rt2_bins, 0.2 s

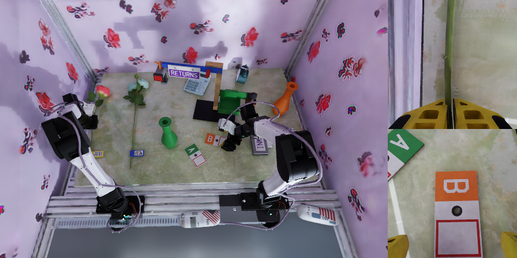R 283 -159 53, 17 58 -80, 96 -30 -1, 80. L 389 504 25, 29 9 -95, 6 -100 -8, 4. Camera -188 -22 942, 51 1 -86, -2 -100 -2

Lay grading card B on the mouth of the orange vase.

0 131 134 118 129 129 126 36 129 128 128 129 128 127 255
